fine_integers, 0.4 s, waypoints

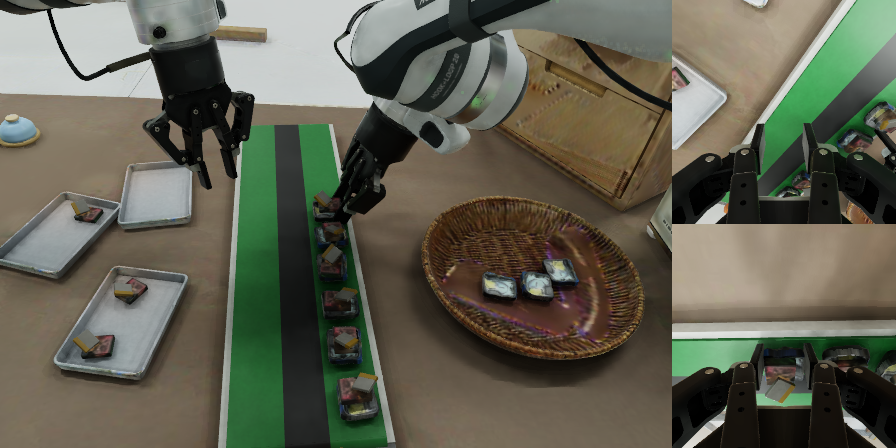R 589 -45 41, -3 41 -91, -100 -8 0, 36. L 545 116 127, -18 -16 -97, 62 -79 2, 34. Camera 6 -17 516, 75 -3 -66, -1 -100 3
58913,-4455,4137,-20678,19139,4436,3632,54473,11639,12714,28615,9832,-3362,3375

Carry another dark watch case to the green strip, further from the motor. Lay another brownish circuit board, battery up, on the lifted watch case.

59392,-4176,4165,-20789,18952,4625,0,51054,15979,11240,30619,3761,-3760,3402
